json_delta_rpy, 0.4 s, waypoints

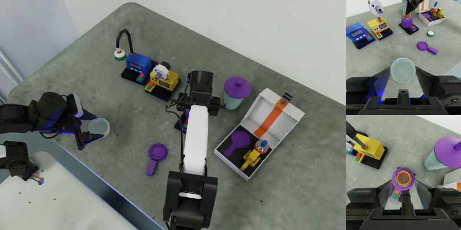R 499 -41 98, 45 24 -86, 47 -89 0, 59. L 232 169 110, 60 -35 -72, -51 -86 -1, 66. Camera 80 -241 821, 40 29 -87, 59 -81 0

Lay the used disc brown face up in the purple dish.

{"right": {"position": {"x": 10.6, "y": 5.5, "z": -16.5}, "rotation": {"roll": 0.6, "pitch": -0.4, "yaw": -0.1}, "grip": 0.65}, "left": {"position": {"x": 0.1, "y": 0.1, "z": -0.1}, "grip": 0.63}}
